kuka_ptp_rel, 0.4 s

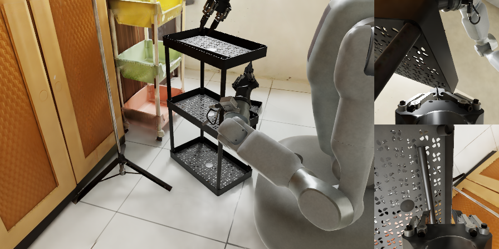R joints -79 -49 70 114 28 -1 -55, 472 -138 659, 46 15 -88, 50 77 40, 42. L joints 59 -71 2 -102 -54 11 57, 300 -142 555, 1 -89 46, -87 21 44, 0. Camera 147 913 952, 30 -79 -53, -94 -34 -2

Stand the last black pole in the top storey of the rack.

R: PTP_REL {A1 -3.86, A2 -5.95, A3 0.46, A4 -1.91, A5 -2.14, A6 0.92, A7 -1.26}
R: GRIP(41.1)
L: PTP_REL {A1 0.00, A2 -0.02, A3 0.00, A4 -0.11, A5 0.00, A6 0.06, A7 -0.09}
